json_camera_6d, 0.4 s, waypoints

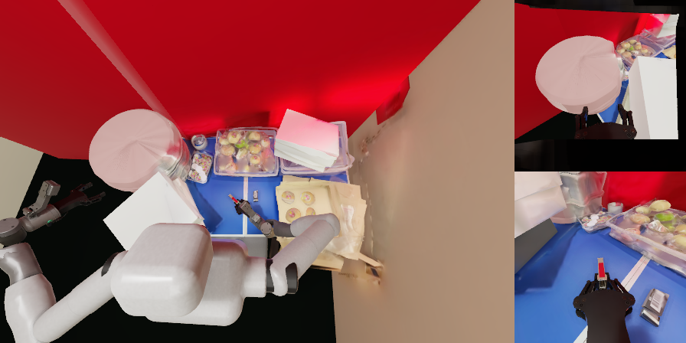R -118 178 1098, -68 -47 57, 68 -70 22, 16. L -696 79 812, 42 -46 78, 85 49 -16, 72. Camera 1126, -1 -31 -95
{"right": {"position": [-0.118, 0.178, 1.098], "rotation": [-0.294, -0.532, -0.794, 0.675, -0.703, 0.221], "gripper": 0.016}, "left": {"position": [-0.696, 0.079, 0.812], "rotation": [0.311, -0.736, -0.601, 0.854, 0.494, -0.162], "gripper": 0.072}}

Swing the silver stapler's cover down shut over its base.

{"right": {"position": [-0.118, 0.178, 1.100], "rotation": [-0.300, -0.532, -0.792, 0.677, -0.704, 0.217], "gripper": 0.010}, "left": {"position": [-0.696, 0.079, 0.812], "rotation": [0.311, -0.736, -0.601, 0.854, 0.494, -0.162], "gripper": 0.072}}
